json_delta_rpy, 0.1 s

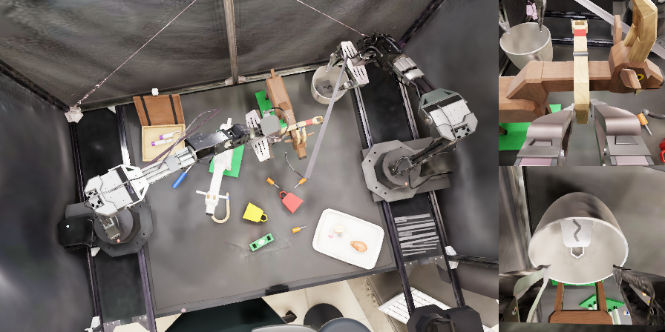R 326 -316 133, -9 41 -91, -99 -17 2, 71. L 167 -97 195, 7 -77 -64, -100 -9 0, 13. Camera -89 61 1346, 15 -4 -99, -19 -98 1

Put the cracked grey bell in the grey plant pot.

{"right": {"position": {"x": 0.5, "y": 0.4, "z": -0.7}, "grip": 1.00}, "left": {"rotation": {"roll": -0.2, "pitch": 0.1, "yaw": 0.1}, "grip": 0.47}}
